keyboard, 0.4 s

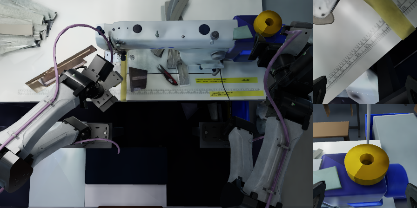R 329 582 255, 8 45 89, 100 0 -9, 90. L -225 773 130, -5 99 9, 66 10 -74, 88. Camera 853, -2 99 11, 100 2 0

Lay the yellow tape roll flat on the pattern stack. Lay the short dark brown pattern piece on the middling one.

R> f1 L> d53 f6 s6 q9 l2
